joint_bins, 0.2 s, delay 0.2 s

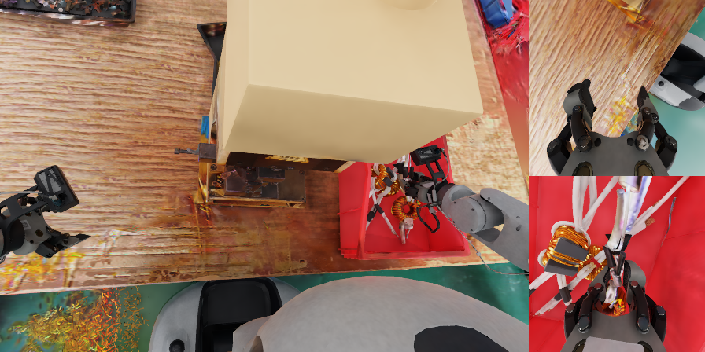R joints -69 -11 33 -99 -17 13 20, 362 -412 54, 50 7 -86, 21 -98 4, 22. L joints 95 18 -45 -106 41 -23 19, 260 403 177, 31 -50 -81, -85 -53 1, 74. Camera 151 196 880, 26 -22 -94, -6 -97 22

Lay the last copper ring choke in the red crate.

128 128 128 128 128 127 129 107 128 128 128 128 128 128 128 158
